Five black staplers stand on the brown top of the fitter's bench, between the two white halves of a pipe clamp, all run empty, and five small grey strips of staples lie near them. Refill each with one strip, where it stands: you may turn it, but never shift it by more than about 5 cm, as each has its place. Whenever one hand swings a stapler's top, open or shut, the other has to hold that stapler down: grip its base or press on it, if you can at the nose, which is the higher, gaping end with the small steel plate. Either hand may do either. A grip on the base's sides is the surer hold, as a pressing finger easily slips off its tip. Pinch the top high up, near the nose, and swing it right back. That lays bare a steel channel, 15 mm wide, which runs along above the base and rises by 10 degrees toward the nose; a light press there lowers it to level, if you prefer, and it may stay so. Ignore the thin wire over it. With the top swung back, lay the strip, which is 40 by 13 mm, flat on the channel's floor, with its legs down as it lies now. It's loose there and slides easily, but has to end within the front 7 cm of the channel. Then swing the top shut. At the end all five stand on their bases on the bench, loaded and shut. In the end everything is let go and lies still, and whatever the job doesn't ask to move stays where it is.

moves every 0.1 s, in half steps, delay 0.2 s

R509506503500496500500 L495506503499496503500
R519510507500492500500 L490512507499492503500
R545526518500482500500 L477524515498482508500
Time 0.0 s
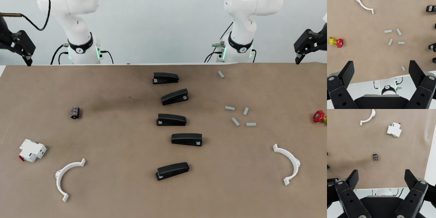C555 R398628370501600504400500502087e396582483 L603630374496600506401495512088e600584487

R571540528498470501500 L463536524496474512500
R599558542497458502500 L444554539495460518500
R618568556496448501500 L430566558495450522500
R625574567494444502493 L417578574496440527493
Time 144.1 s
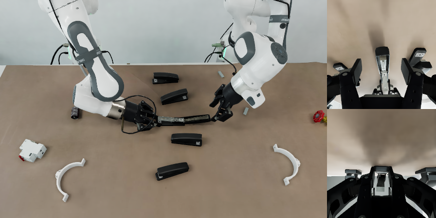C555 R497721385585553501499500600029e405599451 L548705386460591499491495401066e594585486

L582498530469602475491
L581506533471604474500
L581506533472606473494
L581502533475606473500
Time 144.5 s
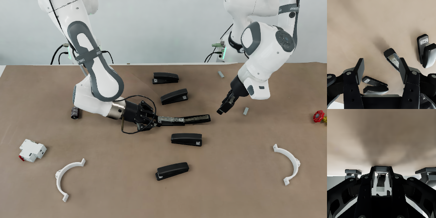C555 R497721385585553501499500600029e405599451 L558701389470595500440480423057e596583493

L582502535478608474493
L584502533480608473500
L584508533484606472494
L583514532485604474500
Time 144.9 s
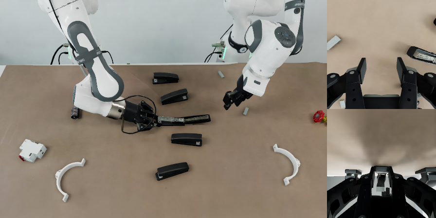C555 R497721385585553501499500600029e405599451 L567703392480598500409481462051e597583496

L576526529489594476500
L574534526491588479500
L565546519492572481500
L559554514493560483500
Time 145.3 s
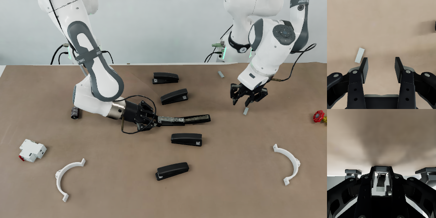C555 R497721385585553501499500600029e405599451 L579707398492600502402491519047e598582499

L548556507494544487500
L539556501495534489500
L532548494496524491500
L527540490497518492500
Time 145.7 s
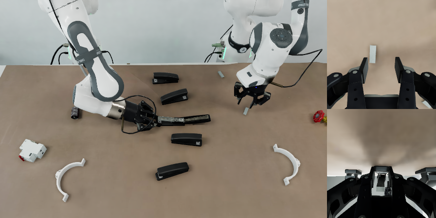C555 R497721385585553501499500600029e405599451 L585713401496600502409496541047e598582499

L520526487497512492500
L518516484498508494500
L515510483498506494500
L515506483497504495500
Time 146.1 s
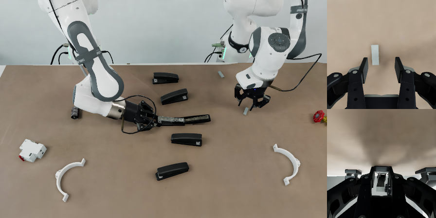C555 R497721385585553501499500600029e405599451 L586718403498600502412497547047e598582496

L514506481497504495500
L514506481497504495500
L512506485497504495500
L505506490
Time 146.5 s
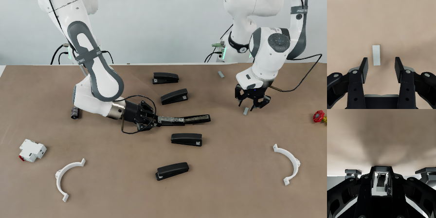C555 R497721385585553501499500600029e405599451 L587718402499600501412498548047e598582496

L499504491
L497500495
L495498496
L495496496
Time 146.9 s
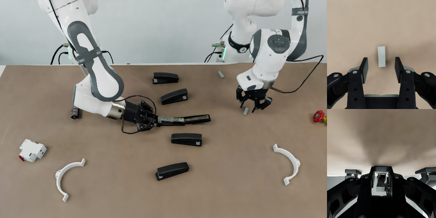C555 R497721385585553501499500600029e405599451 L589719401500600500413500550047e598583495

L495496496
L496498498
hold
hold
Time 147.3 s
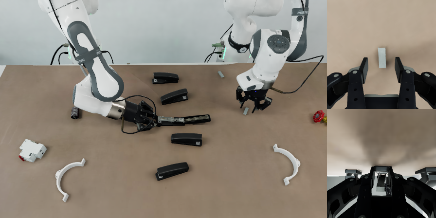C555 R497721385585553501499500600029e405599451 L588719400500600499413501550047e598583494

hold
hold
hold
hold
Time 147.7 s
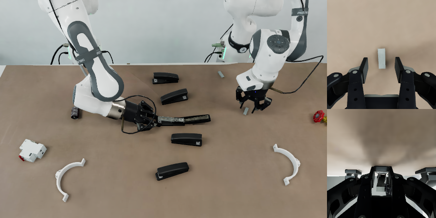C555 R497721385585553501499500600029e405599451 L588719400500600500413500550047e598583494

L499506503
L501512504
L501514504
L499516503
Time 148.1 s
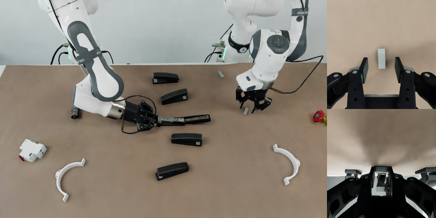C555 R497721385585553501499500600029e405599451 L588719400500600500413500549047e598583494

L501516502
L500516500
L501516497
L499516498
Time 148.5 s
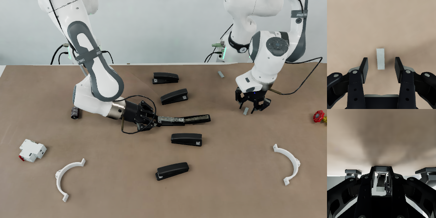C555 R497721385585553501499500600029e405599451 L588721401501600501413500549047e598583492

L499516498
L499516498
L499516498
L500516500
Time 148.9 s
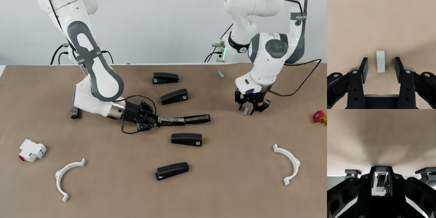C555 R497721385585553501499500600029e405599451 L588723401501600501413500549047e598583491

L500518500
L501522502
L501526502
L500500500500500500500
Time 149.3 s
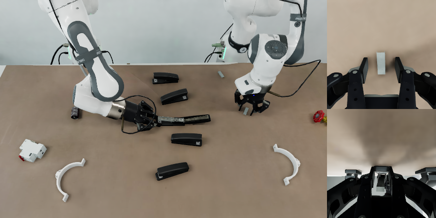C555 R497721385585553501499500600029e405599451 L588723400501600501413500549047e598584490

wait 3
L500498500
hold
L500496500500500500460
L500498500500500500460
L501498502500500500460
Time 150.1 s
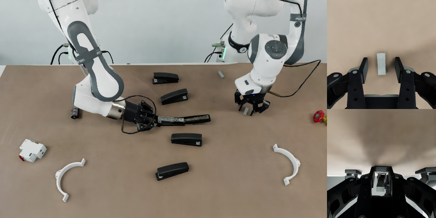C555 R497721385585553501499500600029e405599451 L588723400501600501413500549046e598584490

L500496507502500499471
L501496509502500499486
L500496507500500500489
L500496507500500500489
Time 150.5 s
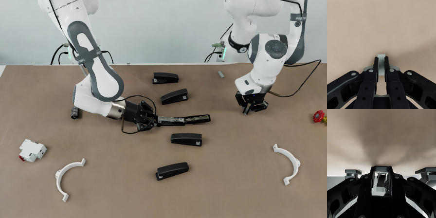C555 R497721385585553501499500600029e405599451 L588723399501600500413500549011e598583490

L500496507500500500489
L500496507
L500496507
L500496507
L500496507
L497484507
L492472505
L479436501500504500490
L469404496498506501490
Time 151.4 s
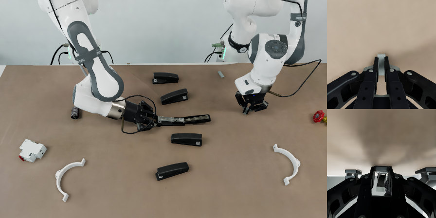C555 R497721385585553501499500600029e405599451 L588722400501600501413500549011e598583492

L442384488498514504490
L420380483496522505490
L389408480497534507490
L365438476498546511490
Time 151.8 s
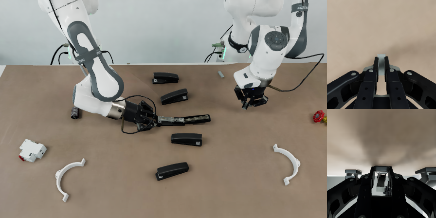C555 R497721385585553501499500600029e405599451 L582709399501600501415500553011e598582498

L344472473499556513490
L333492468500560514490
L327506462503562515490
L324512457503564515490
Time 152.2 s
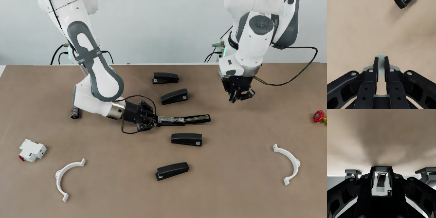C555 R497721385585553501499500600029e405599451 L562699397499600498431501572011e596582500

L323514453501564516490
L322514451501564516490
L327512451498562516490
L331510453498560516490
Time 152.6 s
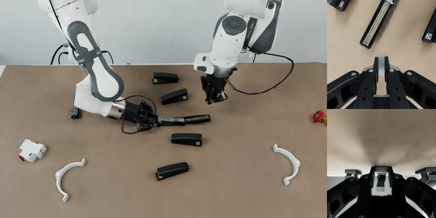C555 R497721385585553501499500600029e405599451 L541699394495600498453499588011e592583493

L345510456498554516490
L358510459498548516490
L380520463500540514490
L400528468500534512490
